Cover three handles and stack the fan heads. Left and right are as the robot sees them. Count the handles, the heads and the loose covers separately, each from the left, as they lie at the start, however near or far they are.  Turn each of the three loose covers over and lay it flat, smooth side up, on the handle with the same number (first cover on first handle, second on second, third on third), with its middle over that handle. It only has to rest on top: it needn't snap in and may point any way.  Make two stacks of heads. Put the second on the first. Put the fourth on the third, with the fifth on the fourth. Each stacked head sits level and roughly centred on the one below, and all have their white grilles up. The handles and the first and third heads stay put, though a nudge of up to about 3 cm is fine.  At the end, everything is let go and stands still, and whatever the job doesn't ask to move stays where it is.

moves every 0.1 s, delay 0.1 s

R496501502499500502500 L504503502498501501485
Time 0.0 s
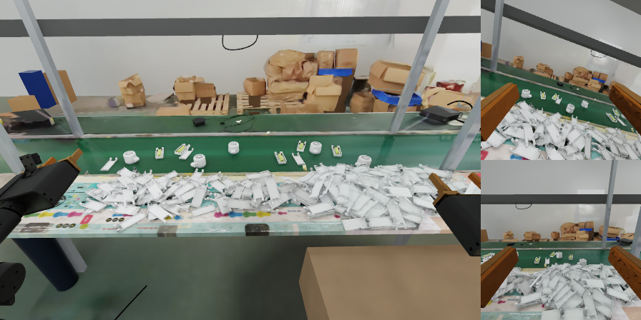C533 R608570344500485599600500499072e616649237 L395571368501489599595469496072e402649264 E500532

R493500502498499504500 L509509504496502501484
R483503506495498509500e505497525 L517516507492503502492
R475506509492498513500e501495537 L524523511488505504500
R467507512490496515500 L532526514485506506500
R462509515488496518500 L536532516482507507500
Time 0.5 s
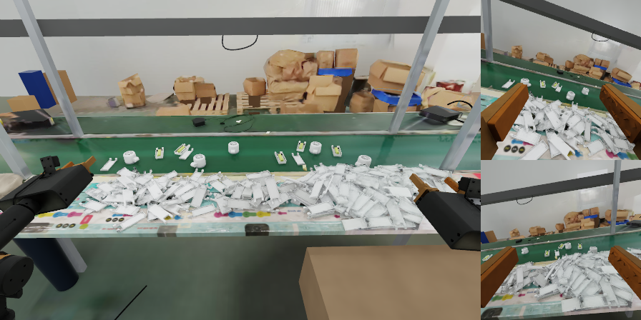C533 R599575348499497600599517502072e613648247 L403579372506504600597474496056e401647269 E500532

R460508516488496519500 L538531516482508507500
R459508516488496520500 L537531516482507507500
R459509516488496521500 L537531516482507507500
R460509516488496520500 L537533516481507507500
R461511516487496520500 L537531516482507507500
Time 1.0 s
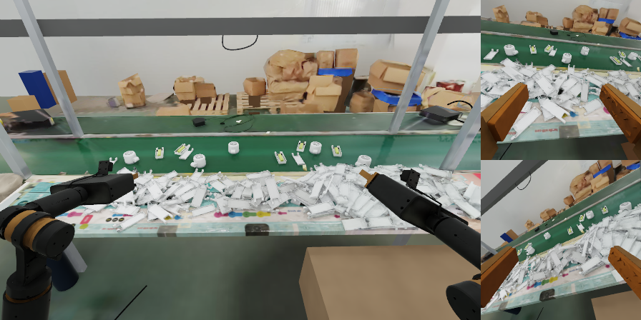C533 R576583357487520597585553500072e589643267 L422597380514540590599487490056e402639285 E500532

R460510517487496520500 L538531516482507507500
R460511517487496520500 L537532516482507507500
R461511516488496520500 L537531516482507507500
R462511516487496520500 L537531515482506507500
R461511516487496520500 L536530514482506507500
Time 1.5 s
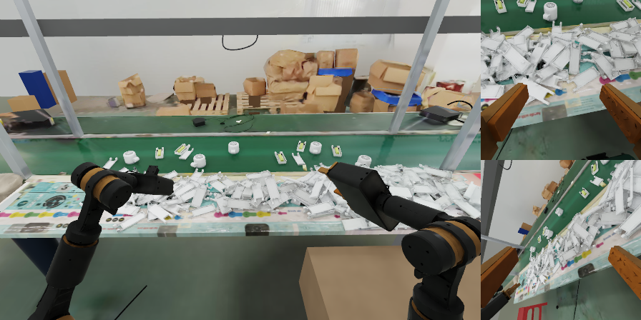C533 R554591367468536588559580488072e569636273 L441615389516571568598497480056e409628300 E500532

R461511517487496519500 L530525511485506505500
R461512517487496519500 L524518509489504504500
R461511517487497520500 L517514505492503503500
R461512516486497520500 L511508502495502501500
R462511516487496519500 L506505501
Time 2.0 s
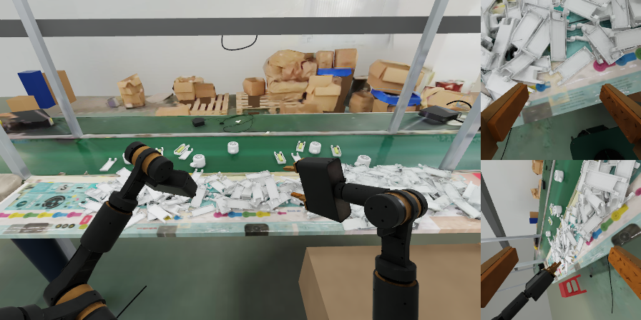C533 R529599377444541572523591466072e557629275 L453626394513586549596501473056e416617308 E500532

R463511517487496519500 L504503499
R470509514489497516500 L503502498
R477507511492498512500 L503502498
R485504508495499508500 L502502498
R492501505497499504500 L502502498
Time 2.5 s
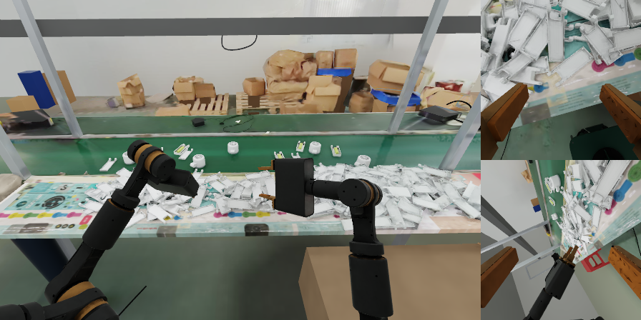C533 R512605383430536561501587450072e552625278 L454626394513586549596501473056e417616309 E500532

R498500503 L502502499
R502499502 L502502499
R503498501 L501502499
R503498501 L501502499
L501501499
L501501499
hold
B504502501
B509505502
B513507503
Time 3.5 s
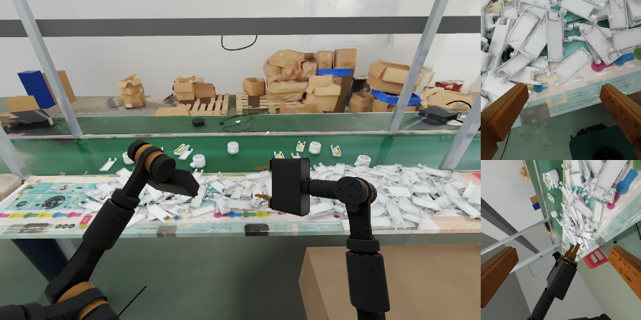C533 R511605384429536560500586449072e551624279 L454626395513586549596501472056e417616310 E500532

B516509504
B517509504
B517509504
B517509504
B517510504
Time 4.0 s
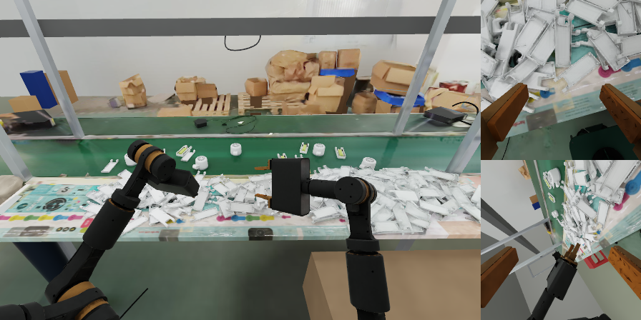C533 R508605386428536560501586449072e549625281 L451626396513586549596501473056e415617310 E500532

B517510505
B517510505
B518510505
B518510505
B518509504
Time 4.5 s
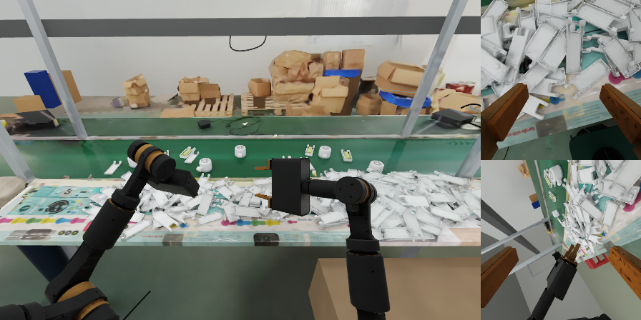C532 R511605386428536559501586449072e552625281 L454626396513586549596501473056e418617310 E500532

B517509504
B517509505
B517510505
B517510505
B517510505
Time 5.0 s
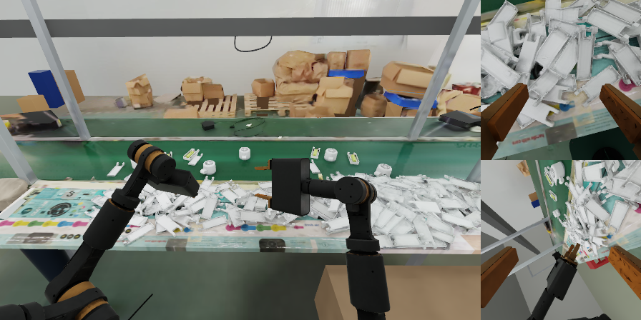C533 R510606385428536560500586449072e551625280 L453627396513586549596501473056e417617310 E500532

B517510504
B517509504
B518509504
B518509505
B518510505
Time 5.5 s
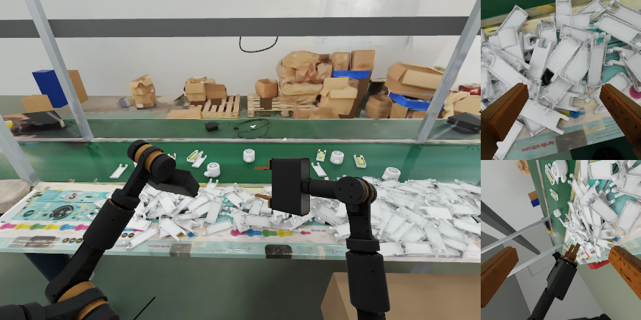C533 R511605386429536561500586449072e550624280 L454626397514586549596501472056e416616312 E500532

B517510505
B517510504
B517509505
B517509505
B518509505
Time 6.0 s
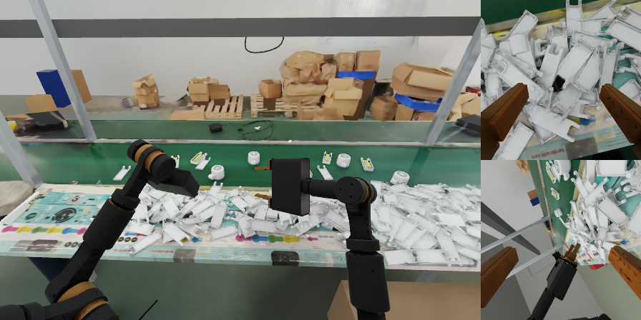C533 R510607387429536560500586449072e550626281 L453628397514586549596501472056e416618312 E500532

B518510504
B518510504
B517510504
B517510505
B517509505
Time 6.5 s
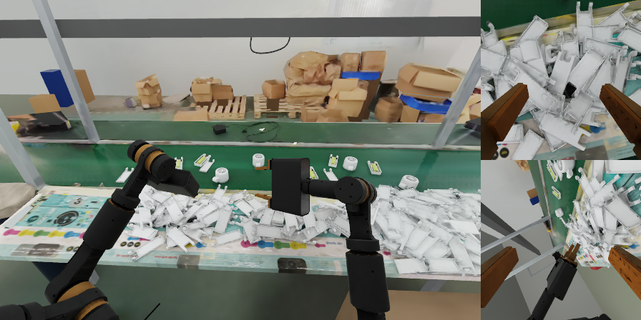C533 R511605385428536559501586449072e552625280 L453627395513586549596501474056e417617309 E500532

B517509505
B517509505
B517509505
B517510504
B518510504
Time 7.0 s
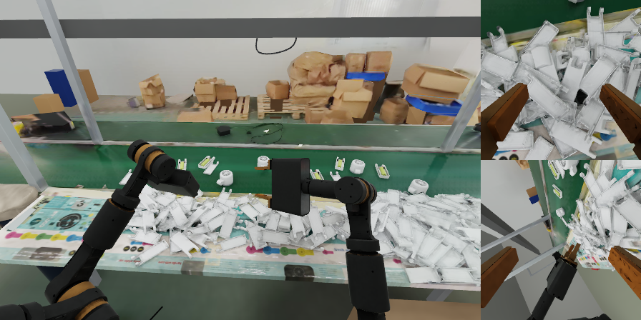C533 R511606387428536560500586449072e552625282 L454627398513586549596501473056e417617312 E500532

B518510504
B518509505
B517509505
B517509505
B517510505
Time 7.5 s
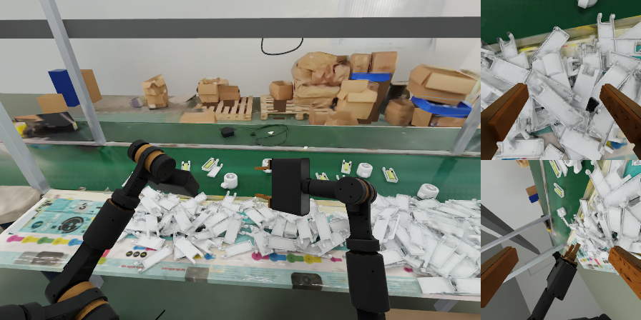C532 R513600386428536560500586449072e553619280 L455621396513586549596501473056e419611310 E500532

B517510504
B518510505
B518509505
B518509504
B517509504
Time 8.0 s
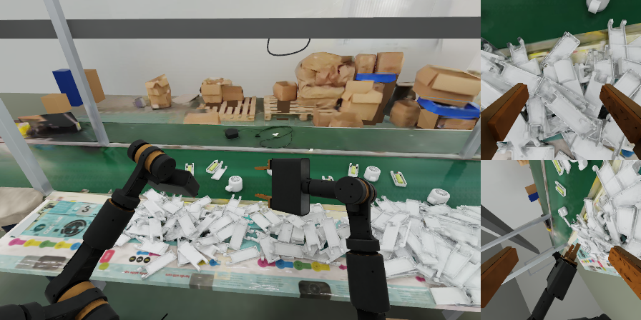C532 R507604389429536560500586449072e547623283 L450625400514586549596501472056e413615314 E500532

B517510505
B517510505
B517510505
B518509505
B518509504
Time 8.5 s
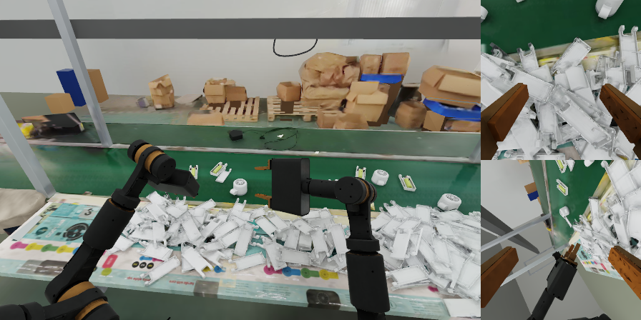C532 R511605386428536559501586449072e552624280 L453626396513586549596501473056e417616310 E500532

B517509504
B517509504
B517510505
B517510505
B518510505
